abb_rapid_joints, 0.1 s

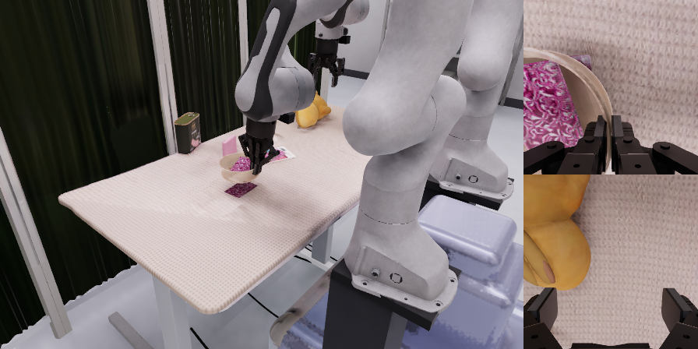R joints 7 4 -16 -131 2 135 36, 514 -319 191, 0 0 -100, -100 -1 0, 72. L joints -12 -2 6 -164 7 169 31, 389 199 90, 14 1 -99, -99 0 -14, 3. Camera -223 884 572, 57 -66 -48, -76 -65 0
T_ROB_R: MoveAbsJ [7.5,3.8,-15.6,-131.4,1.5,134.8,35.7], vmax, fine, tool0;
T_ROB_R: g_MoveTo 71.6;
T_ROB_L: MoveAbsJ [-12.4,-2.2,5.6,-163.6,7.5,169.1,31.0], vmax, fine, tool0;
T_ROB_L: g_MoveTo 3.4;

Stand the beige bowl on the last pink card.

T_ROB_R: g_MoveTo 71.8;
T_ROB_L: MoveAbsJ [-12.3,0.8,5.6,-163.3,8.1,171.9,30.5], vmax, fine, tool0;
T_ROB_L: g_MoveTo 0.0;
